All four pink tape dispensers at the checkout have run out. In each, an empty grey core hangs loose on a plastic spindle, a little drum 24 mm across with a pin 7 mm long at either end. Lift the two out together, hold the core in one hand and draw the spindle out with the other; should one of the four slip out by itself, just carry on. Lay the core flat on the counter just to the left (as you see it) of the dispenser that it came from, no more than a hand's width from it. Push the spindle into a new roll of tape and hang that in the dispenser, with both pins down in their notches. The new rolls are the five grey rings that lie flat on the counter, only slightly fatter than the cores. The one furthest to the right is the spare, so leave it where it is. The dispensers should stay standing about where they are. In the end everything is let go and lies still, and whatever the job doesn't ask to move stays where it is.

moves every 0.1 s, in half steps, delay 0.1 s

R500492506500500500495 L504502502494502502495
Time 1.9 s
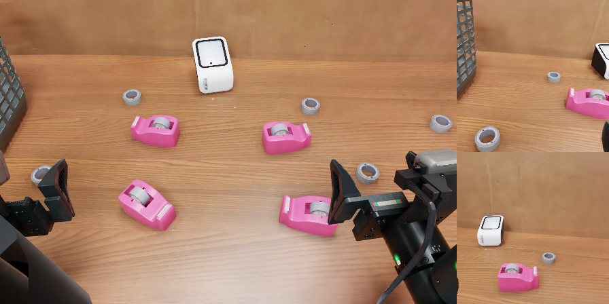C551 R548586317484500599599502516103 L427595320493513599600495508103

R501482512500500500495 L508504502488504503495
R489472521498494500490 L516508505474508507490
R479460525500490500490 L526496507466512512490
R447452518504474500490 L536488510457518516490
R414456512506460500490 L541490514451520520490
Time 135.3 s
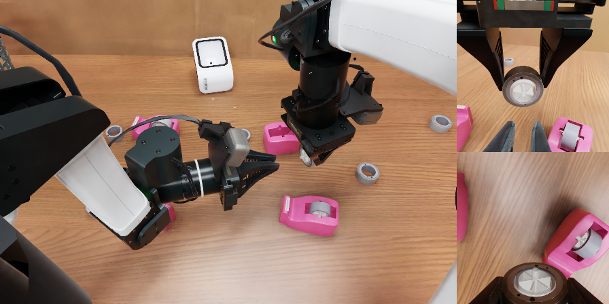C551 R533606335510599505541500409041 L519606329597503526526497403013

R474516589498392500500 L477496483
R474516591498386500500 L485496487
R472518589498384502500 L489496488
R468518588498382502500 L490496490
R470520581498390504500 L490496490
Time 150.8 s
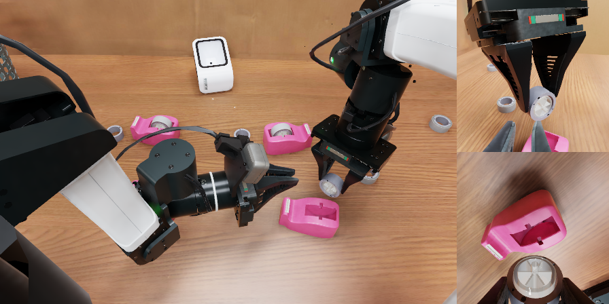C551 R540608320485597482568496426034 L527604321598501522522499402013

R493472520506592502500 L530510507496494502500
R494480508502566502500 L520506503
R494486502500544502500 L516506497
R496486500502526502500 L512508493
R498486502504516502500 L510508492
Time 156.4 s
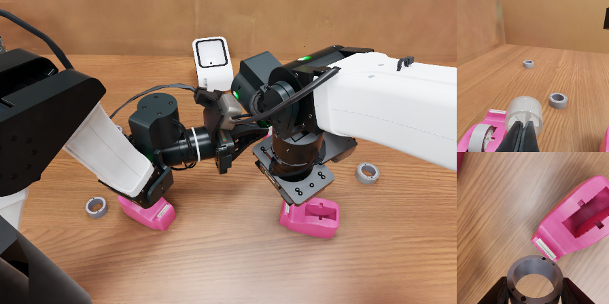C551 R522612321512596526558514420034 L517605346596502528528497404003

R485530513559472421500 L492500498
R485530515557474423500 L492500500
R487522519555476431500 L490500502
R485520519551476440500 L490500502
R493524516544482452500 L492500502
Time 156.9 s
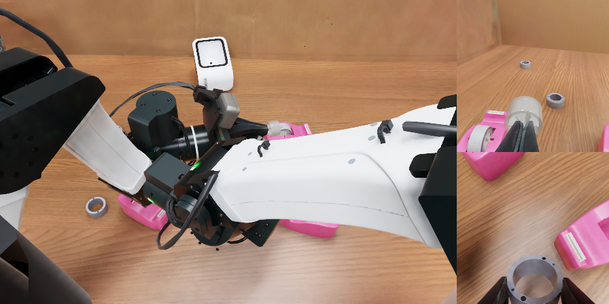C551 R513621320537572559581507441034 L517605346597502525525497403003

R497530514534486462500
R505534512525492473500
R508536508517496481500
R510534506511498485500
R510534502507500488500
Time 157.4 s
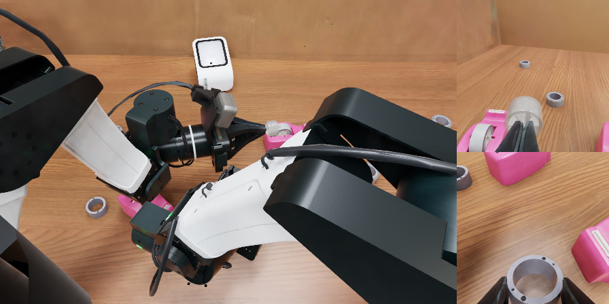C551 R511628322542556572585502448034 L516605346597502524524497403003

R510526500506500490500
R508518500506498490500
R508510500506498492500
R508508500506498490500
R510508500504498490500
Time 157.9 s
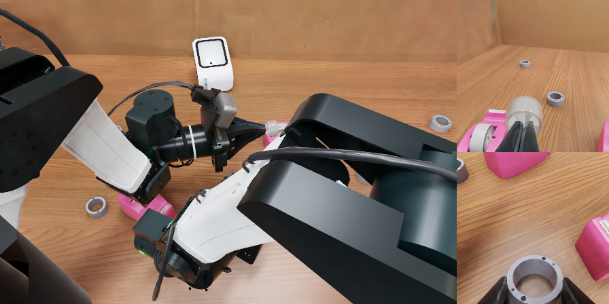C551 R511631322542555572585503448034 L516605346597502524525497403003

R508506500504498490500
R508506500504498490500
R506504500504500492500
R506502500502500494500
hold
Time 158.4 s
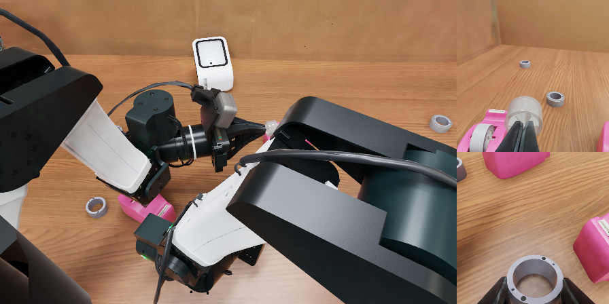C551 R512632322544552573586500449034 L516605346597502524525497403003

hold
hold
hold
hold
R500500500500500500514
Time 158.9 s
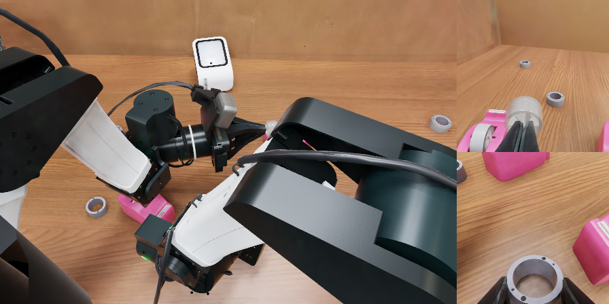C551 R512632322544551574586500449034 L516605346597502524525497403003

R500502500500500500512
R500502500500500500506
hold
hold
hold
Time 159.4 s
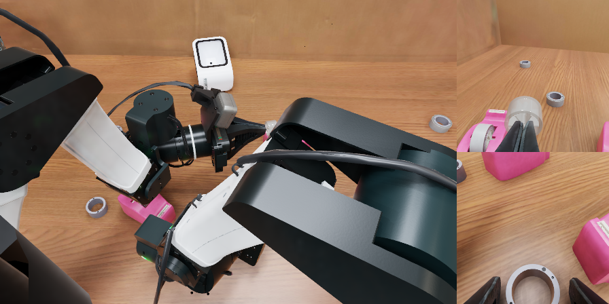C551 R512632322544551574586500449046 L516605346597502524525497403003

R498486500
R500472500
R496440502
R490410506502500508500
R495384516507496514500
R505374524509494516500
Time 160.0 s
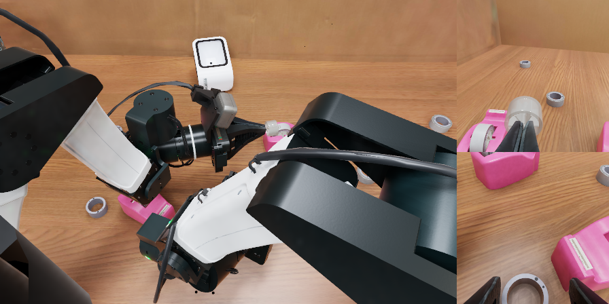C551 R515625321547551572586494449046 L516605346597502524525497403003

R547384530504486510500
R586398534500482500500
R626432532495472488500
R638464532489464480500
R647496527483456471500
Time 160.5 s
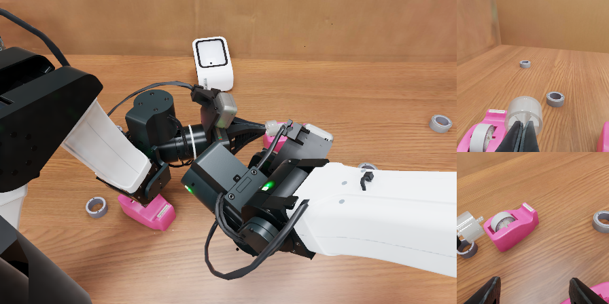C551 R529604328536548580586516452046 L516605346597502524525497403003

R639514528477448467500
R617532529477442469500
R594540534479436475500
R558552533483436483500
R533560533487440489500
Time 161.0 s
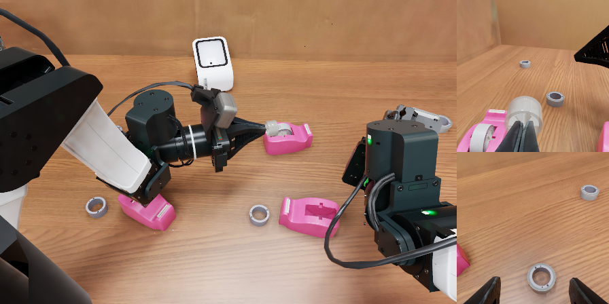C551 R565605335533547582592505460046 L516605346597502524525497403003

R497570526490448494500
R481570519492460496500
R474566511496470498500
R482560509498480500500
R488552505498486500500
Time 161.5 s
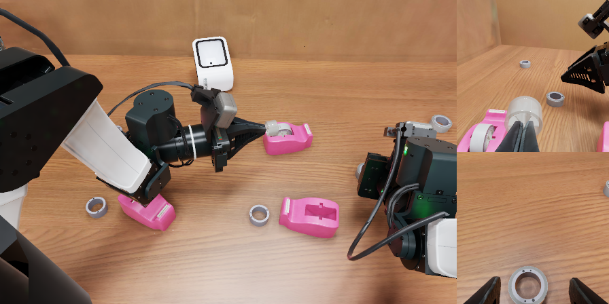C551 R570619340519550585598500478046 L516605346597502524525497403003

R490544504498488500500
R492526502498490500500
R494512500500492500500
R494498502502492500500
R494496502502492500500
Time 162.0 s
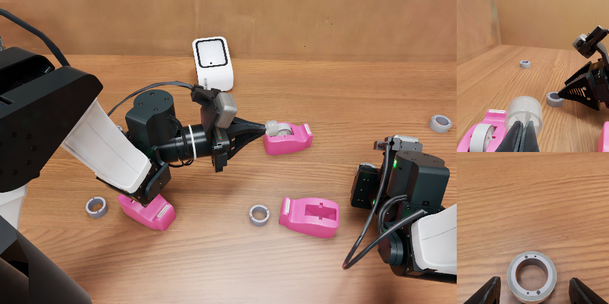C551 R569627340517551584598500480046 L516605346597502524525497403003

R494494502502492500500
R494496502502492500500
R494494502502492500500
R494496502502492500500
R496494502
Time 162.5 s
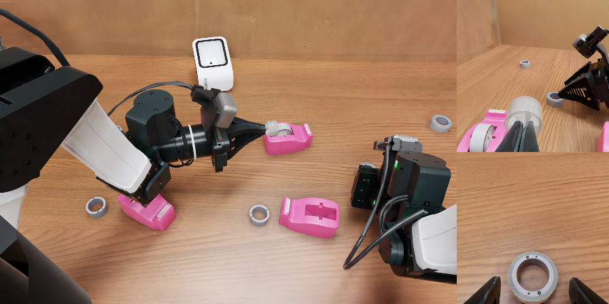C551 R569627341516551584598500482046 L516605346597502524525497403003

R496496502
R498496502
R500496500
hold
hold
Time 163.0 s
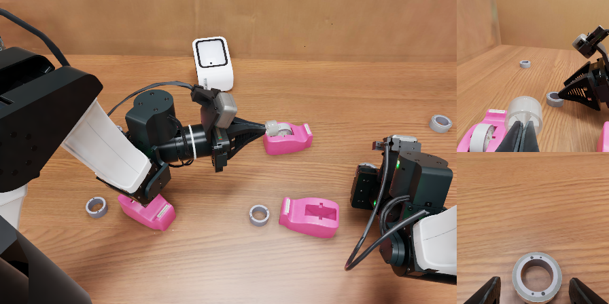C551 R568627341513551585599500484046 L516605346597502524525497403003

R502496502
R502496502
R502496502
R502496502
hold
R502500502502502500506
R504504502502502500506
R504516504
R504532500494500502500
R504542502492500502500
R502540508494500502500
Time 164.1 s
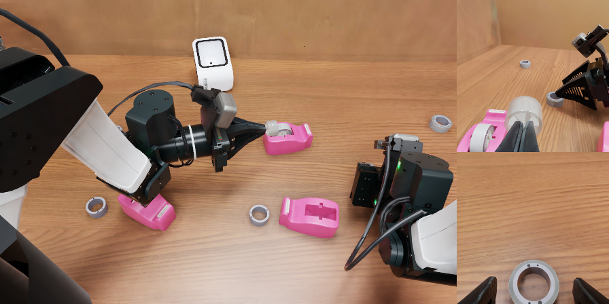C551 R569627342514548586599500483051 L516605346597502524525497403003

R500540510494498502500
R501534514
R501524516
R501516518
R501508518
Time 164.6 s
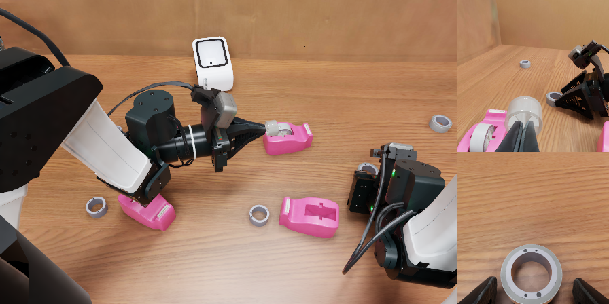C551 R570633342514551585599501483051 L516605346597502524525497403003

R501506516
R501502516
R501502516
R501502516
R501502514
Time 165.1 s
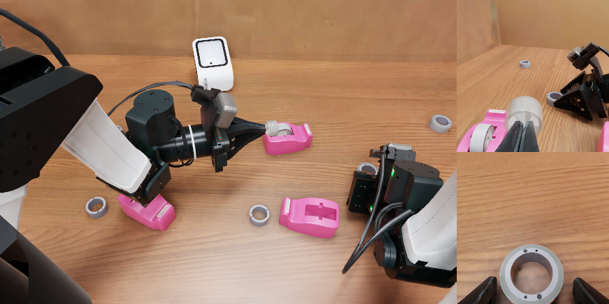C551 R570634343514551585599501483051 L516605346597502524525497403003

R500502510
R498502506
hold
hold
hold
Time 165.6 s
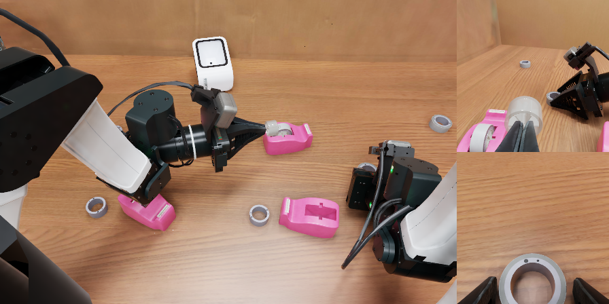C551 R570634344513550585599501484051 L516605346597502524525497403003

hold
R500502500498500500495
R500502498498500500495
R500500498500500500490
R500498500500500500490
R500498498500500500490
R500498500500500500490
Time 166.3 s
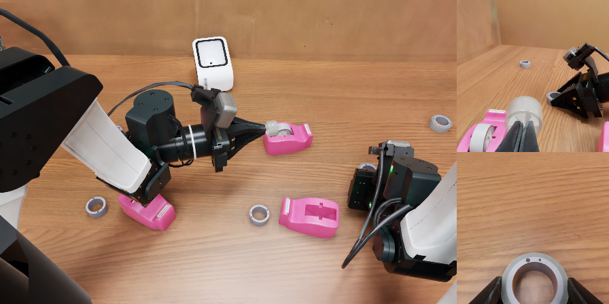C551 R570634344513551585599501484041 L516605346597502524525497403003

R500498500500500500495
R500498500500500500495
R500486500500500500495
R500472500500500500505
R498444500
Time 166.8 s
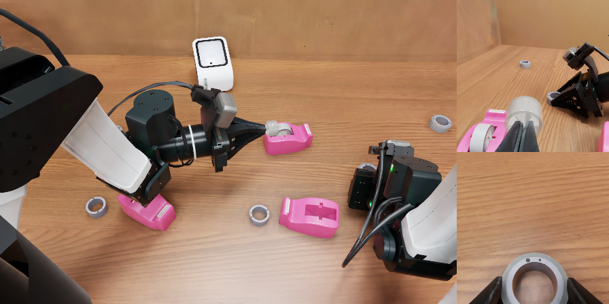C551 R570634344513552584599501484041 L516605346597502524525497403003

R498418504504502500500
R496398508504508506500
R492394510501514512500
R484412507491524522500
R482428505485532531500
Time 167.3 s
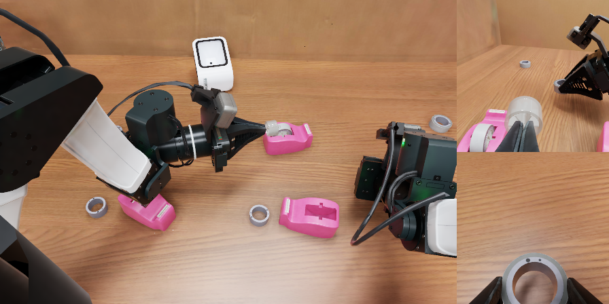C551 R568622340512563577598503482041 L516605346597502524525497403003

R480444499478542539500
R476452495472550543500
R470454493468556549500
R466454496466560552500
R462466492458564556500
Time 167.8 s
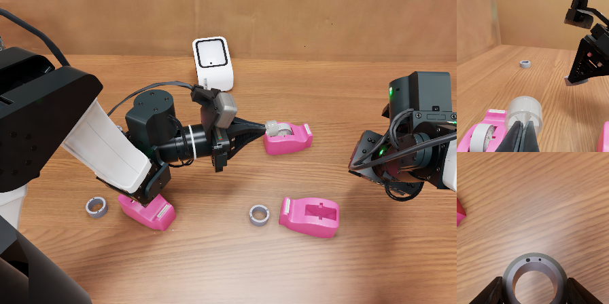C551 R562615334509586551588516456041 L516605346597502524525497403003

R452472490455564560500
R446474490455564562500 L502500496
R442474491453562562500 L502500492
R444478491453560562500 L512500465
R448480492455558560500 L523502437
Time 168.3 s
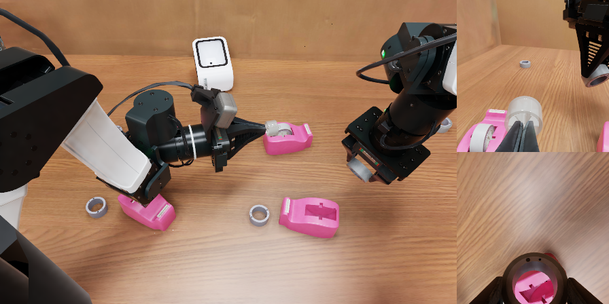C551 R553609328488598513559517421041 L516605346597502525525497403003

R450482492458554554500 L532502402
R452482492460548550500 L543492382
R458484496466542542500 L545484388
R464486500472536535500 L544486402
R470490501479524525500 L539488438502492498500
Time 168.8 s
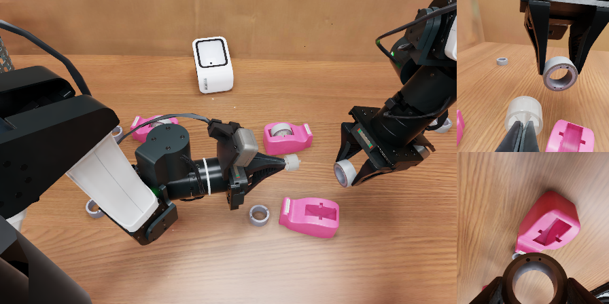C551 R545606324460591492530505405041 L524606327598503522522497402003

R474492505487516519500 L535490466500492498500
R476498505492508510500 L528488491502492498500
R478500505494502506500 L526488499502494498500
R484502503496502504500 L524488503
R484502503 L520492499
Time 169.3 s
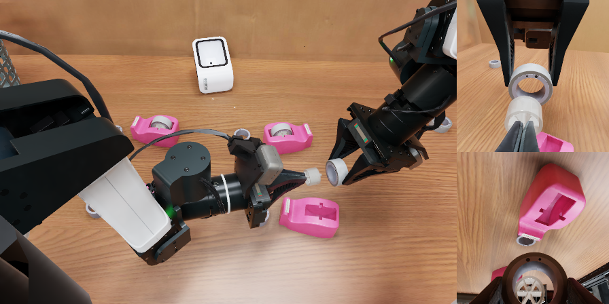C551 R542604324452587490524502403041 L530605322597503525525498403003

R488502503 L514498495
R490502502 L510502492
R492504502 L508502492
R492504502 L508502492
R492504502 L508502492
